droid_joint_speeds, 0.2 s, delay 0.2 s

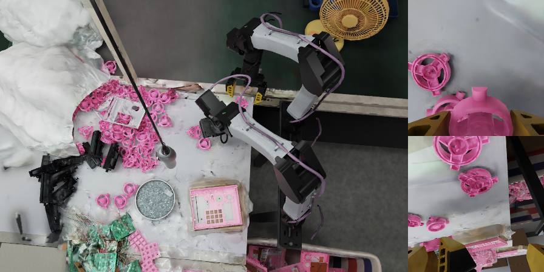R joints -42 92 61 -82 -28 59, 189 -223 112, 5 59 -81, -96 24 11, 77. L joints -44 108 78 -47 1 24, 287 -115 74, 16 -17 -97, -92 -38 -9, 45. Camera 295 203 1088, 2 -27 -96, -100 -8 0

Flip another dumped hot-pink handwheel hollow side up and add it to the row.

[0.00, 0.00, 0.00, 0.00, 0.00, 0.00, 0.17, 0.30, -0.27, -0.29, -0.03, 0.73, -0.07, 0.64]
